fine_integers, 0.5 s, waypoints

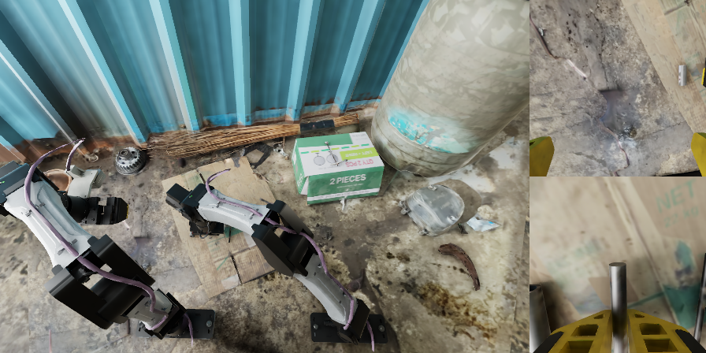R 266 170 23, 16 0 -99, 0 -100 0, 10. L 220 408 212, 37 -16 -91, 0 -98 17, 94. Camera -92 15 855, 57 -1 -82, 2 -100 3
26616,17000,2325,31279,81,2579,987,21966,40838,21193,29148,425,5633,9359

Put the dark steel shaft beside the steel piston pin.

26228,17070,1880,31287,19,2414,0,21926,40823,21199,29179,438,5600,9440
